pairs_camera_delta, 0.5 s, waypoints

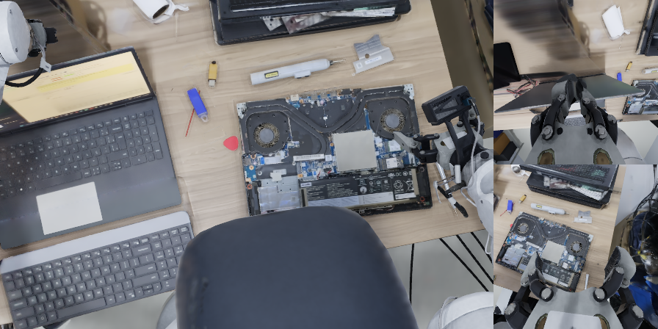R 308 -83 1063, -37 -60 71, 89 -44 8, 120. L -342 -209 1011, -3 -20 98, 99 -11 1, 0. Camera 1216, 0 -16 -99

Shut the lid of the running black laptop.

L: position x=-2 y=+7 z=+36 rotation rx=-0.9 ry=-0.3 rz=-0.2
